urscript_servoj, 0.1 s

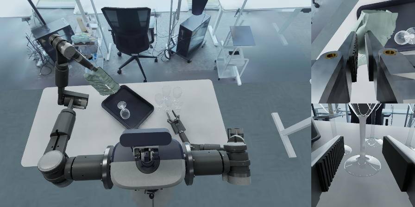R joints -71 61 2 -94 -73 59 112, 482 -176 59, 94 33 -11, 34 -94 0, 45. L joints -161 -85 112 -92 -40 132 6, 602 334 498, 32 -15 -93, -72 -68 -14, 8. Camera -106 -24 1313, 48 -2 -88, -4 -100 0
servoj([-1.2305, 1.0685, 0.0395, -1.6420, -1.2809, 1.0340, 1.9548]) # right
rq_move(103) # right
servoj([-2.8138, -1.4800, 1.9495, -1.5985, -0.7060, 2.2955, 0.1104]) # left
rq_move(227) # left

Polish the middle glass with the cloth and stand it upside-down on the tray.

servoj([-1.1936, 1.0780, 0.0287, -1.6237, -1.2485, 1.0169, 1.9619]) # right
rq_move(161) # right
rq_move(255) # left
